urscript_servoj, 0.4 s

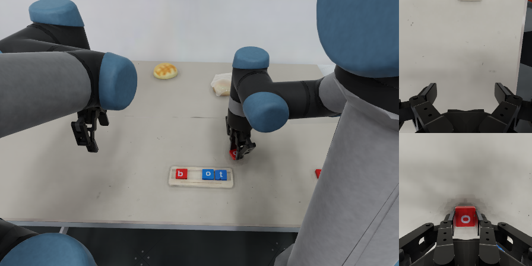R joints -172 -82 130 -138 -90 76, 398 -62 31, -1 0 -100, -93 -37 1, 29. L joints -197 -111 135 -114 -90 73, 332 290 142, 0 0 -100, -100 0 0, 85. Camera -116 41 593, 72 1 -70, 2 -100 1
servoj([-3.0086, -1.4263, 2.2700, -2.4088, -1.5726, 1.3216]) # right
rq_move(169) # right
servoj([-3.4377, -1.9364, 2.3517, -1.9863, -1.5738, 1.2780]) # left
rq_move(0) # left

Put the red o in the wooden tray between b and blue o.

servoj([-2.9105, -1.5013, 2.2490, -2.3199, -1.5742, 1.5386]) # right
rq_move(255) # right
